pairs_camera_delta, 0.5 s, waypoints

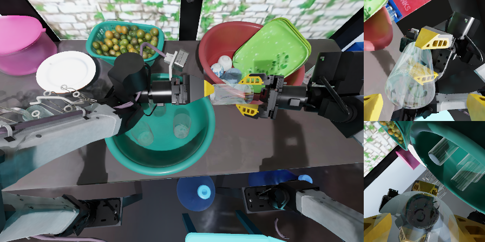R 164 -73 405, -87 -16 46, 0 94 34, 53. L 60 -76 385, 100 -3 7, 7 8 -99, 78. Camera 570, 4 -40 -92

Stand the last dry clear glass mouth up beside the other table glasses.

R: position x=+147 y=+4 z=-1 rotation rx=+17.8 ry=+22.0 rz=-20.3 grip=-14 | L: position x=-132 y=+8 z=-3 rotation rx=-6.1 ry=-22.6 rz=-2.4 grip=-1
